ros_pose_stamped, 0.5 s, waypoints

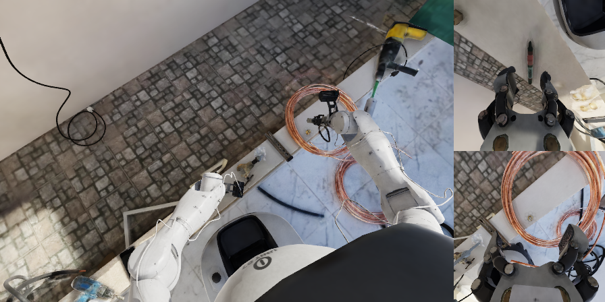R 416 -549 170, 43 -18 -88, -39 -92 0, 119. L 354 11 48, 5 -8 -100, -83 56 -9, 47. Camera 229 21 1099, 25 -13 -96, -45 -90 0
right_pose: {position: {x: 0.4158, y: -0.5485, z: 0.1702}, orientation: {x: 0.951, y: -0.191, z: 0.237, w: 0.048}}
right_gripper: {position: 0.1195}
left_pose: {position: {x: 0.3545, y: 0.0109, z: 0.0476}, orientation: {x: -0.468, y: 0.882, z: -0.049, w: 0.003}}
left_gripper: {position: 0.0472}

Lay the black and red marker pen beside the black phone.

right_pose: {position: {x: 0.4157, y: -0.5485, z: 0.1701}, orientation: {x: 0.951, y: -0.190, z: 0.238, w: 0.049}}
right_gripper: {position: 0.1202}
left_pose: {position: {x: 0.3548, y: 0.0123, z: 0.0194}, orientation: {x: -0.468, y: 0.882, z: -0.053, w: 0.001}}
left_gripper: {position: 0.0262}
